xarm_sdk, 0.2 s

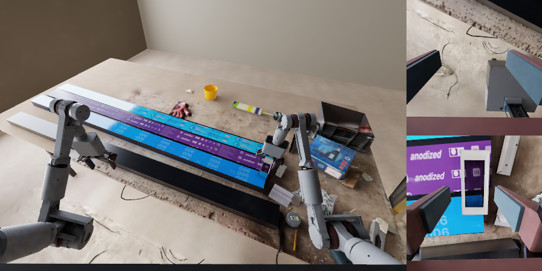R 614 -304 114, 18 -9 -98, -47 -88 0, 57. L 533 410 192, 4 1 -100, 1 -100 -1, 78. Base. Camera 114 1 803, 71 0 -71, 0 -100 0
right.set_servo_cartesian([614.2, -303.8, 114.3, -179.8, -11.6, -28.1])
right.set_gripper_position(615)
left.set_servo_cartesian([532.8, 410.0, 191.7, -179.2, -2.2, 0.8])
left.set_gripper_position(850)
base.move(0.0, 0.0, 0.0)

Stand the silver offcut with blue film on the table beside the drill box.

right.set_servo_cartesian([616.8, -305.4, 113.3, -179.8, -12.2, -28.5])
right.set_gripper_position(675)
left.set_servo_cartesian([532.6, 410.1, 191.6, -179.2, -2.3, 0.8])
